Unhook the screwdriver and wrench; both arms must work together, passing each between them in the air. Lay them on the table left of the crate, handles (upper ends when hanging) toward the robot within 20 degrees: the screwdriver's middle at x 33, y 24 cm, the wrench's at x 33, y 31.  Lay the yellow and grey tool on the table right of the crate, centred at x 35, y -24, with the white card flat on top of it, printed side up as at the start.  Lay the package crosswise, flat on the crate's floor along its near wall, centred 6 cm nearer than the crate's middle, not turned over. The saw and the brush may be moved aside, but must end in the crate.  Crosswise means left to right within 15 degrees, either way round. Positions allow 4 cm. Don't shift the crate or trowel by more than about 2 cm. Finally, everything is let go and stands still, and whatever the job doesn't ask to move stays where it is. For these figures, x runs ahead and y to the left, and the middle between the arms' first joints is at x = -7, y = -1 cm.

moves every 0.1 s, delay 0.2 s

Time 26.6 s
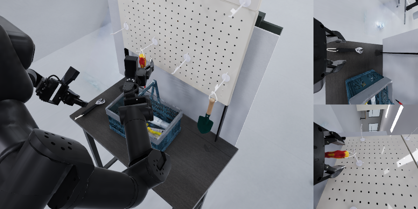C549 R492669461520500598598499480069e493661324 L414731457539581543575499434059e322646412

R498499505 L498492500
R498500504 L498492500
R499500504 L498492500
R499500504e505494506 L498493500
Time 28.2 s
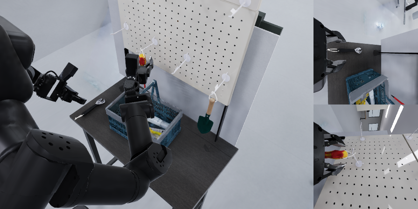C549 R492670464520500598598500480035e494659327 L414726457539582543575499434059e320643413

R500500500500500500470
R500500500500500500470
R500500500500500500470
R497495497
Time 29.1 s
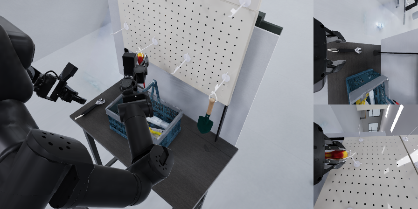C549 R488665458521501598598499479031e497659322 L414726457539582543575500434059e320643413

R481481482
R484481485502496492490
R485478485504494484490
R485475486504494482490
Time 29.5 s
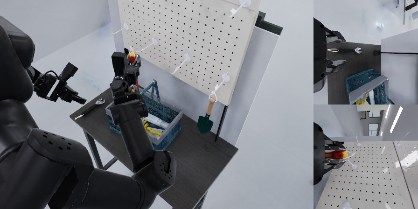C549 R481657451518497598598491482031e501657317 L414726457539582543575500434059e320643413

R485475487504494482490
R486476488504494482490 L502491498496501500500
R487477488504494482490 L504483496492502500500
R489482487504494482490 L508472498488503500500
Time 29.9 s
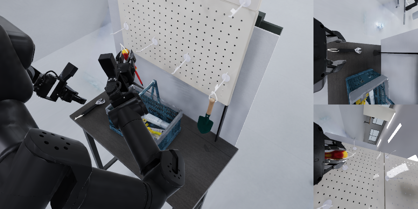C549 R477649446509489599594469488031e507653314 L414725456538583540575498433059e321642415

R491486487503494482490 L510467495485504500500
R494494492501496489490 L508474502492502499500
R496497492502496489490 L507475501491502499500
R497500489503495485490 L508471493485503500500
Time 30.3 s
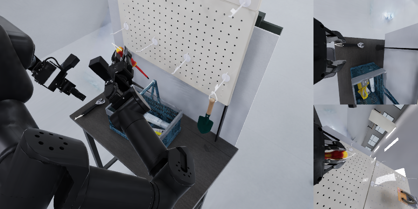C549 R474643442499484599586449492031e513648311 L417714454540588524572486432059e322637420

R499501491502496489490 L508474502491502499500
R499501492502496491490 L509474502492502498500
R498502490503496488490 L510471492488503497500
R501504491502497488490 L512470497490502496500
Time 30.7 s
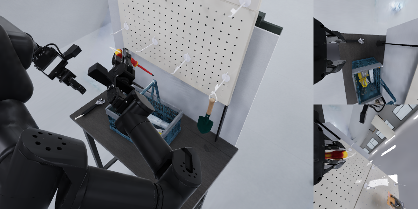C549 R473643438490481598576436495031e516644308 L419705450541591505569473433059e325634425

R500504492501497489490 L513472495492501495500
R500503491502496489490 L515471492493501493500
R500503490502496488490 L516469491493502492500
R501503494501498493490 L510480495495502494500
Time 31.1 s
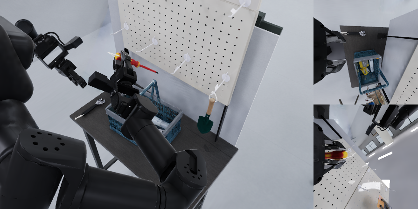C549 R473644434482480596565424496031e518641305 L425692447548587492564459436059e327632428

R501502494502498493490 L511480495497501493500
R499503492503496489490 L515475491497500490500
R502505491502496488490 L519471488497500488500
R501504491502496488490 L518473488497500487500
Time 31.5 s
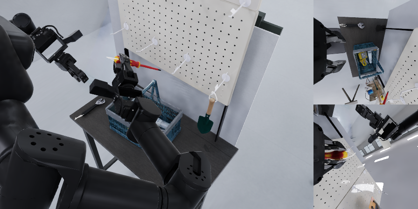C549 R473646431475480595554416496031e520639303 L431682444558580486557447437059e327630428

R501504490502496487490 L519472487497500487500
R501503491502497488490 L517475488497500488500
R501503491502497488490 L518474487497500487500
R500504490502496487490 L519473488497499487500
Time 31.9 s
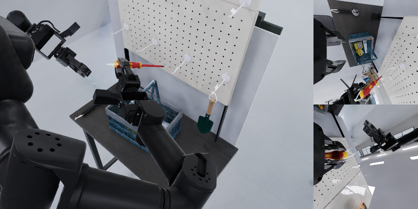C549 R473647427466482592536407495031e522635300 L439669438573566482545435439059e325632426

R501503490502496488490 L519474488497500487500
R501503491502497488490 L519473487497500487500
R501504491502497487490 L519472487497500487500
R500503490502496488490 L518473487497500487500
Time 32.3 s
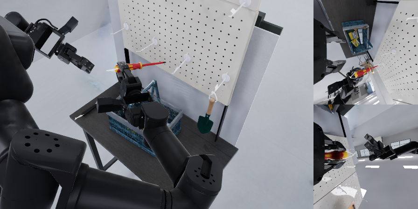C549 R474648424459486590521402494031e524632297 L445659434582554481534427441059e325636424

R500502490502496489490 L521474488498500487500
R501503491503496488490 L524475487498500487500
R501503491503496488490 L525474486497500487500
R502503491502497489490 L528483487497500490500
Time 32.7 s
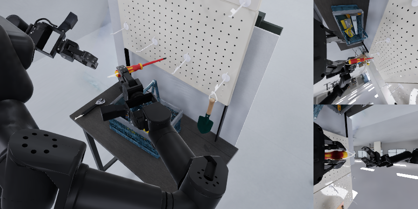C549 R473650419452490587503400491031e525629295 L454649429590537479520420443059e329642422

R501503492502497490490 L528492489498500494500
R499502493501497492490 L525496490499500496500
R500501495501498494490 L520496494499500496500
R500500496501499495490 L516497495499500497500
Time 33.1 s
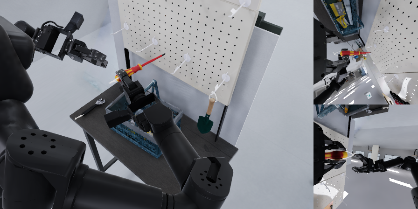C549 R474651416447495585489401488031e526626293 L464644424594528479512418445059e335649422

R499500497501499496490 L513499497
R499500497501499497490 L511501498
R500501497500499498490 L510502498
R500501498500499498490 L509502498
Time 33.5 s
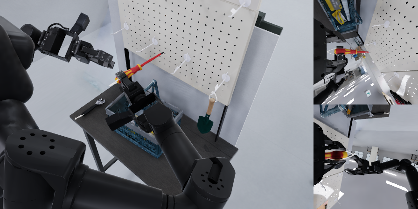C549 R474652415446497584483402486031e526625292 L469644423594526478510417445059e341652422

R500500498501499497490 L508502498
R500500498 L508502499
R500500498500499498490 L508501499
L505500499
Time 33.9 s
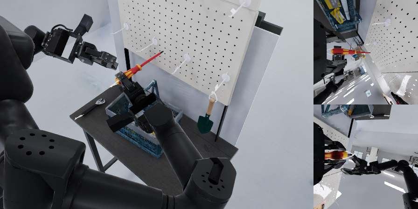C549 R474652414445498583481403485031e526625291 L472645422594526478510417445059e343653422

Re499503498 L503500500
Re499504498
hold
hold
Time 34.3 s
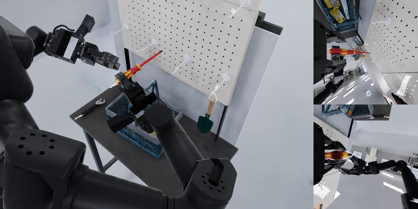C549 R474652414444499583480403485031e526625291 L473645422594526478510417445059e344654422

hold
hold
hold
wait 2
L511503497
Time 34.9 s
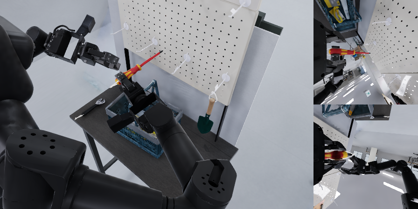C549 R474652414444499583480403485031e526625291 L473645422594526478510417445059e346654422

L521505495
L515502494
L514501496
L515503497
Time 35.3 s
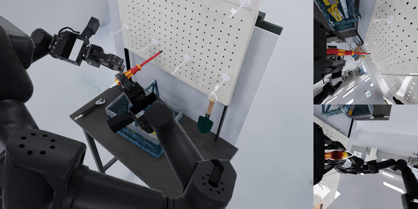C549 R474652414444499583480403485031e526625291 L478646421594525478510417445059e350656422

L516503495
L513502496
L508501498
L506501498
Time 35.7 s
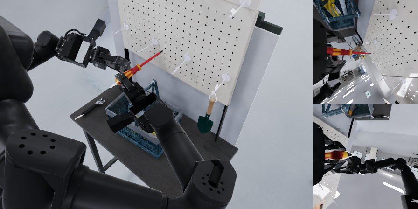C549 R474652414444499583480403485031e526625291 L484647419594525479510417445059e355658422

L506502499
L507502498
L507502498
L507501498
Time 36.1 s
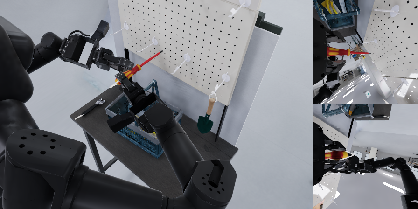C549 R474652414444499583480403485031e526625291 L487648419594525479510417445059e358659422

L505501499
L503500500
hold
hold
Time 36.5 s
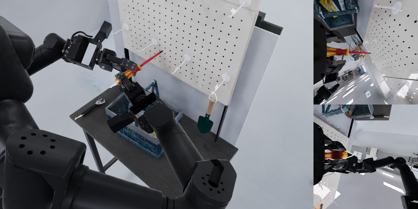C549 R474652414444499583480403485031e526625291 L489648418594525478510417445059e360659422

hold
hold
L500501500499500500460
L500500500499500500460
L499500499499500500460
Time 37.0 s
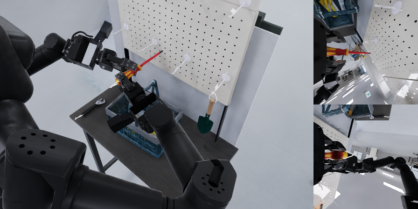C549 R474652414444499583480403485031e526625291 L489649418594525479510417445049e360659422

L499500499500500500471
L499500499500500500476
L500499499500501499476
L500499499500501499477
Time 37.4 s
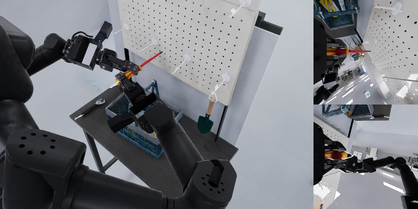C549 R474652414444499583479403485031e526625291 L489649419594525479510417446025e360659422

hold
hold
hold
hold
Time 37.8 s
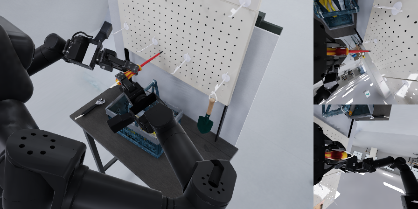C549 R474652414444499583479403485031e526625291 L489649419594525478510417446024e360659422

R500500499500500500540
R501501499500500500540
R504501494500500500540
R508501488500500500540
R512501481500500500538 L488498504
R514501477499500500527 L476494507
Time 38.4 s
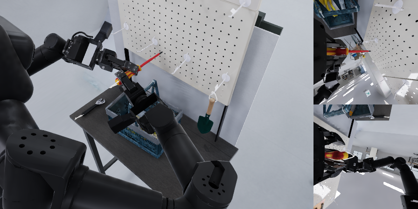C549 R476652412444499583479403485079e526624288 L489648418594525478509416446024e358659422

R510503482497502502512 L467499511502498503490
R505504488497504504500 L465506512503497505490
R501505490496505504500 L464508511504497506490
R500506493495505505500 L468517511506496508490
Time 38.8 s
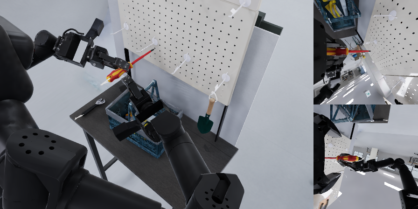C549 R480652405447499585481403487106e526622282 L478647421594527479512418445024e349655422

R497505497495505505500 L472525511508495511490
R496506499495505505500 L477526509507496510490
R495505498495505505500 L478525509507496510490
R495506498495505505500 L477528510508495511490
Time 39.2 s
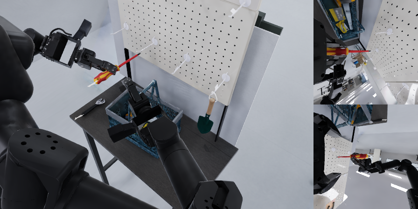C549 R480654404454502589488401496106e525623278 L465657425590542488527427437024e337650421

R496505498496505505500 L479525509507495510490
R496505498496505505500 L478525508507495510490
R496505498495505505500 L477527509508495511490
R495505498495505505500 L479525508507496510490
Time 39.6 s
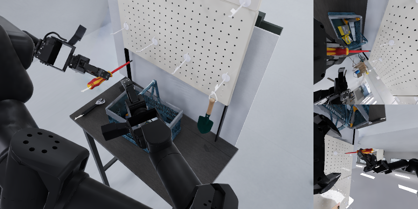C549 R479655404461504592493400501106e524624277 L458666428584554498539437433024e331646421

R496505499495505505500 L479525508507496510490
R495506498495505505500 L477526509508495511490
R495505499496504504500 L479524507507496510490
R494505499496504505500 L480525507506496509490
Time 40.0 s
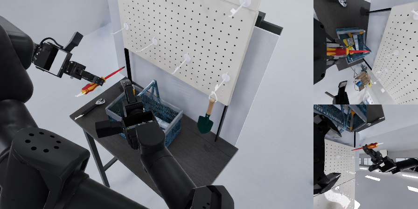C549 R478657404468508595501400509106e524625277 L448678431573567511553453429024e326643419

R495505499495505505500 L479528509507495510490
R495505498495505505500 L479529508507496510490
R495504498496504505500 L482530507506496509490
R495504499496504505500 L483533509505496509490
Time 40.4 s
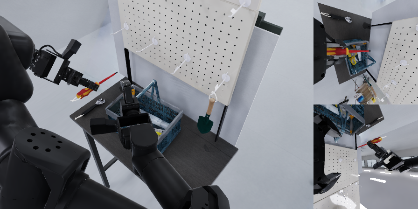C549 R477659404475512596508401514106e523627277 L440688435563574523563469428024e324642417

R495504499496505505500 L485535509505496508490
R496502499497503503500 L490523506503498505490
R495502499497503503500 L493523505502498504490
R497503500497504504500 L492529511503497505490
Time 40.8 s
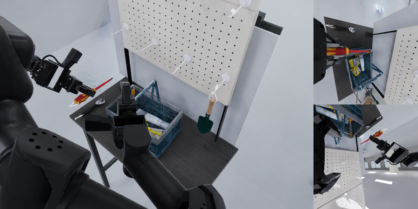C549 R476660404479515597514403518106e523628278 L435698438555578529567479429024e324644416

R494503499496504505500 L491536511503497506490
R497502499497503503500 L495523507502498504490
R496501499498503503500 L497523506502499503490
R497504500496504504500 L497529511503498504490
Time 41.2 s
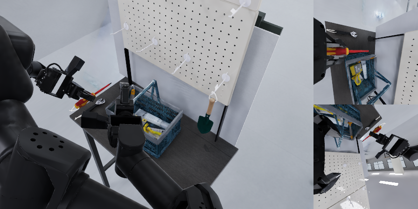C549 R475661404484518597520404521106e522630279 L432710442549580534571486431024e325648414

R494504499496504505500 L496536511502498505490
R496501499498503503500 L498523507501499503490
R496502499497503503500 L498523507502499502490
R497503500496504504500 L498529510503498503490
